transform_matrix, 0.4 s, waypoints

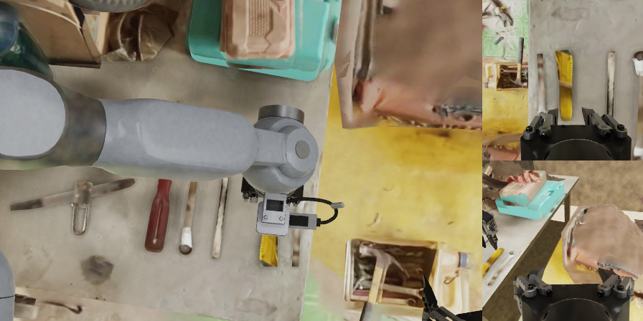R 303 -332 148, 79 20 -58, 25 -97 0, 90. L 399 -54 48, 0 0 -100, -1 100 0, 40. Camera 175 -32 1165, 25 3 -97, 11 -99 0
right matrix: 0.556 0.251 0.792 0.303 0.148 -0.968 0.203 -0.332 0.818 0.004 -0.576 0.148; gripper: 0.090
left matrix: -1.000 -0.011 -0.002 0.399 -0.011 1.000 0.003 -0.054 0.002 0.003 -1.000 0.048; gripper: 0.040

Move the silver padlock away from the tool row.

left matrix: -1.000 -0.015 -0.002 0.445 -0.015 1.000 -0.004 0.067 0.002 -0.004 -1.000 0.112
